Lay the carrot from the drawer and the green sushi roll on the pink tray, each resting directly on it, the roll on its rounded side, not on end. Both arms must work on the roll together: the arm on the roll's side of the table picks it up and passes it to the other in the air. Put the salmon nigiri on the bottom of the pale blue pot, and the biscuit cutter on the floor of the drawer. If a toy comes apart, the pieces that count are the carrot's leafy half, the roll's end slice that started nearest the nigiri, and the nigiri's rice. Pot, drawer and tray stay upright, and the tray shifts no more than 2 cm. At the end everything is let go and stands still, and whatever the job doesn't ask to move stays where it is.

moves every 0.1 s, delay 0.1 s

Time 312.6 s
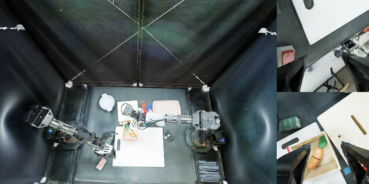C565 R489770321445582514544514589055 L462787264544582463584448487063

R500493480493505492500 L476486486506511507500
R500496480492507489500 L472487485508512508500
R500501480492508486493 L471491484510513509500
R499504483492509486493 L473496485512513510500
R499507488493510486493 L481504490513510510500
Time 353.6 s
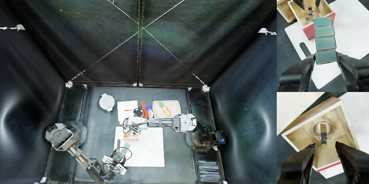C565 R495785310501600501586499449035 L482773269536570561586500449036

R513452494496500505512
R517455493495500505507
R526467491495501504508 L505501503
R533477488495501504507 L510501505
R537483487495501503500 L514501507
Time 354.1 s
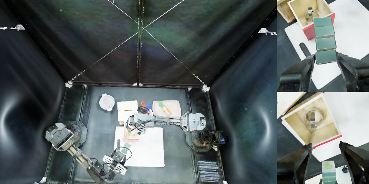C565 R502769305496600494586500449051 L482773270536571561586500449036

R526488491497501502500 L511502504
R526490490497501502508 L519505507
R531490487496501502508 L528506510
R532489484496500503500 L531506513
R525491486497500502500 L534506515
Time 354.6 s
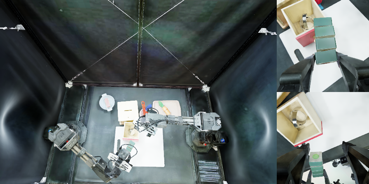C565 R515764301493599489586500449059 L491772274536571561586499449036

R520494489 L537506514
R515497492498501501500 L537507515
R510498495 L524506509
R505499497 L520505507
R502501498 L520504505
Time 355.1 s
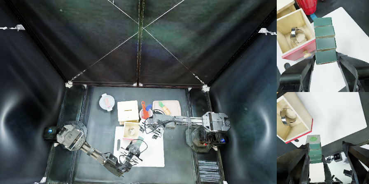C565 R522762298491599486586501449059 L504773280536571561587499450036

R501501498 L520505507
R501501498 L518505508
R501501498 L515505505
R501501498 L511504503
R501501498 L509504502
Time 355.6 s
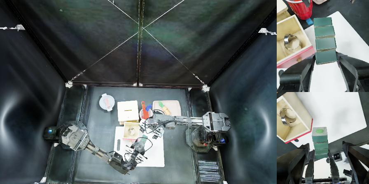C565 R522762297491599486586501449059 L511773283536571561587499450036

R501501498 L509504502
R501501498 L509505502
L510505503
L509503503
L507503502
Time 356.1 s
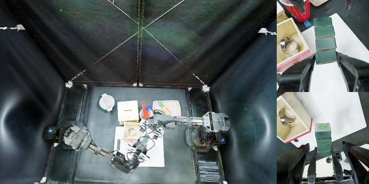C565 R522762297491599486586500448059 L514774284536571561587499450036

L504504499
L503504499
L501504499
L502504499
L501504498
L501504499
L502504499
L501504499
L501504499
L501504498
L501504499
L501504499
L501502499
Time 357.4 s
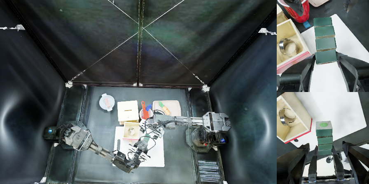C565 R522762297491599486586500448059 L515774284536570561587500450036

hold
hold
hold
L501493500
L502485501
L502479503
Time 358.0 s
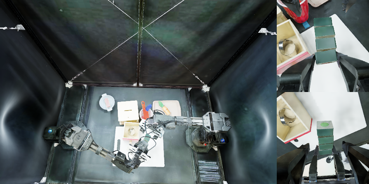C565 R522762297491599486586500448059 L516773284536570561586500449036

L502476503
L501473504
L501471504
L499471503
L499469502498500498490
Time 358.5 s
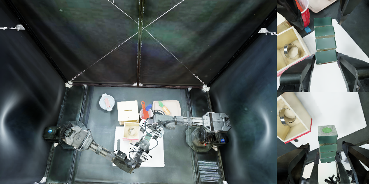C565 R522762297491599486586500448059 L517766285535570562586502449036

L499471501498500497490
L499472502498499497490
L498479502498499498490
L498484502
R500500500500500500460 L499488502
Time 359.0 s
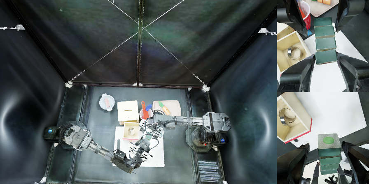C565 R522762297491599486586500448059 L517759285536570562586502448036

R500500500500500500460 L499489502
R500500500500500500460 L499490502
R499500500500500500465 L499490501
R500500501500500500465 L499490501
R500500500500500500465 L499490501
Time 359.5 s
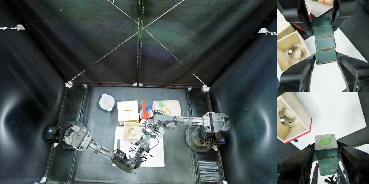C565 R523762297491599486585500448036 L516759285535570562586502449036

L499491501498500498521
L500492501499500498521
L500495502500500499518
hold
hold
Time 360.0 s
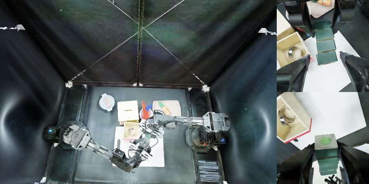C565 R523762297491599485585500448036 L516756285537571561586499449055

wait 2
R508500507 L497496496
R516500512 L494491491
R524501522500498501490 L491484484
R528501531500497501490 L489480477
R529502533500496500490 L487479474
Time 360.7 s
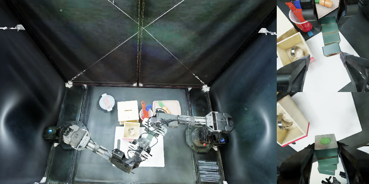C565 R528763301492599486587500451036 L515753284536570562587500450056

R527504533500495500490 L488479474
R527506533500494500490 L488481477
R527507535500493500490 L489482478
R519505526499496500490 L492489483
R519506525499496500490 L494494486
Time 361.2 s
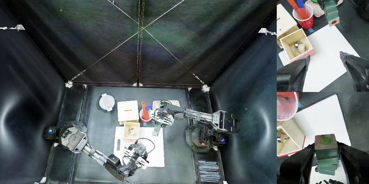C565 R540765315493599485592500461036 L510743276536571561586499450056

R522507528499494500490 L496497488
R525508533500493500490 L496497488
R519507526500497500490 L497501489
R519507525500496500490 L499506490
R522509527500494500490 L500508492
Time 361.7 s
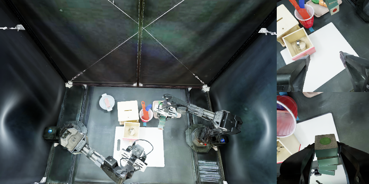C565 R548767325495599484595500470036 L508739274537571561586498450056

R526511533500494500490 L500509493
R519508526500497500490 L501509493
R519509525500496500490 L500509493
R521512527499494499490 L500509493
R525515533500493499490 L500509493
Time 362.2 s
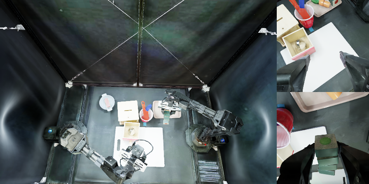C565 R556771336496599484598501481036 L508739274537571561586498450056

R519513525499496499490 L500509493
R519514524499496499490 L500509493
R521517527499494499490 L501508494
R525519532499494499490 L501507496
R520515524499497499490 L500504498
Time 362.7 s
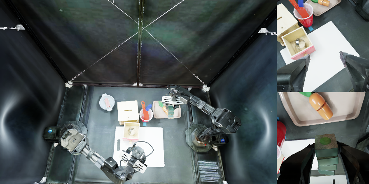C565 R565775348497599484600501492036 L508740272537571561586499449056

R519516522499496499490
R521520525499494499490
R524523529499493499490
R519518522499496499490
R514520516
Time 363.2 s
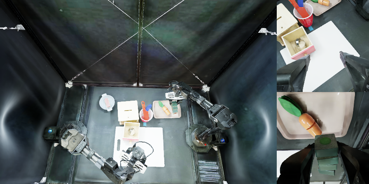C565 R573782358500599483600501502036 L508740272537571561586500449056

R510523512499498500490
R510525510
R509522509
R508519507499500500490
R507514505
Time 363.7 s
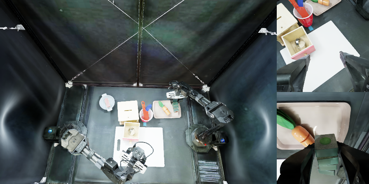C565 R576790363500599483600501505036 L508741272537571561586500449056

R505512503
R504511502
R504512502
R504512501
R504512501
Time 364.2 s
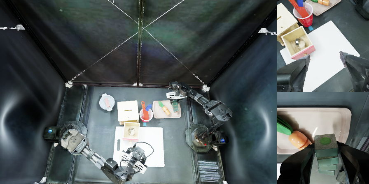C565 R577794364500599483600501506036 L508741272537571561586500449056

R504511501
R504508500
R504505501
R504504500
R504503500
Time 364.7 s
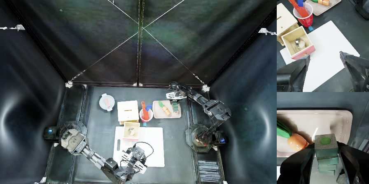C565 R577796364500599483600501506036 L508741272537571561586500449056

R504503500
R504503500
R504503501
R504503500
R503503500
R502503500
R502502501
R502502501
R502502501
R502502500
R502502500
R502502500
R502502500
R502502500
R502502500
R502501500
R502501500
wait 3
R501504499
R501507499
R500507499
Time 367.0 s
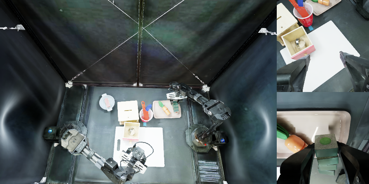C565 R578798364500598483600501505036 L508741272537571561586500449056

R500507498
R499508498
R499507499
R500507499
R499507499
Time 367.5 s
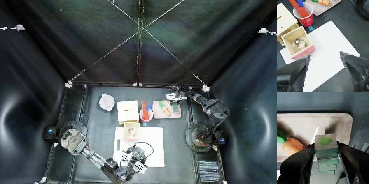C565 R578801364500598483600501505036 L508741272537571561586500449056

R499507498
R499507499
R499508500
R499507499
R499508499
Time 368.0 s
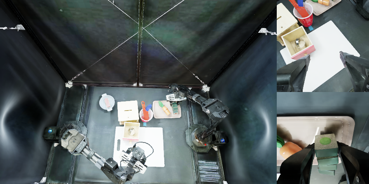C565 R578804364500598483600501505036 L508741272537571561586500449056

R499508499
R499507499
R499507499
R499508499
R500500500
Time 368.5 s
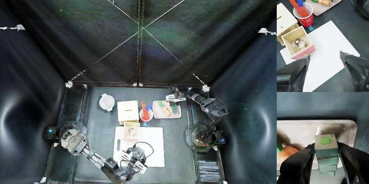C565 R578807364500599483600501505036 L508741272537571561586500449056

hold
R499499500
R499498500
R499497501
R499497501
R499496502
R498496503
R498496503501500500518
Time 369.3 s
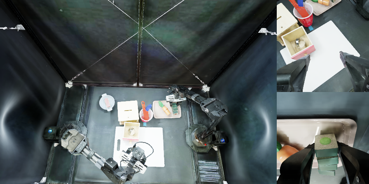C565 R579807363501598482600500505036 L508741272537571561586500449056

R498497504502500501518
R497497504502500501515
R497496504
R498496503
R498496503
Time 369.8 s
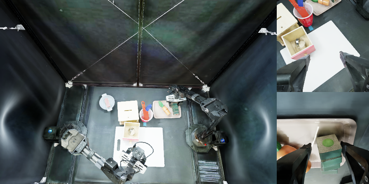C565 R579807363501598482600500505052 L508741272537571561586500449056

R498496503
R498486503
R498476503
R500456506
R502442508
R507435510
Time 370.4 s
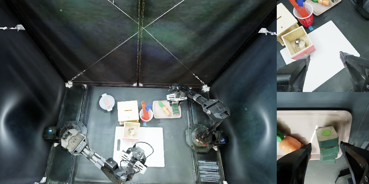C565 R579798363501598481600500506052 L508741272537571561586500449056

R510436510
R509449509
R506461509
R502476507
R500485505
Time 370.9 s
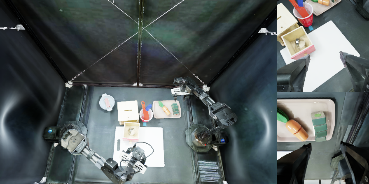C565 R583779365501598481600500505052 L508741272537571561586500449056

R498490505
R498492505
R498492505
R498493505
R498493505
R499494504
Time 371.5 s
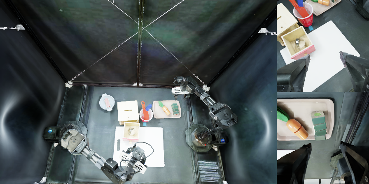C565 R584777365501598481600500505052 L508741272537571561586500449056

R499495504
R498495503
R498495503
R498495503
R498495503
R499495503
R499497501
R499498501
R499498501
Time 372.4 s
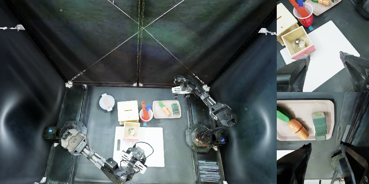C565 R583776366500598482600501505052 L508741272537571561586500449056

R499498501
hold
hold
hold
hold
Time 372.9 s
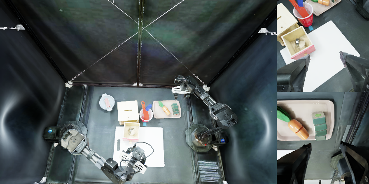C565 R583776366500598483600501505052 L508741272537571561586500449056

hold
hold
hold
hold
hold
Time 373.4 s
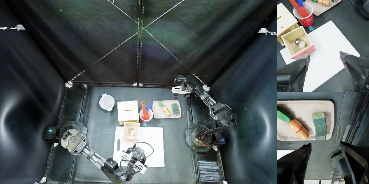C565 R583776366500599483600501505052 L508741272537571561586500449056

done
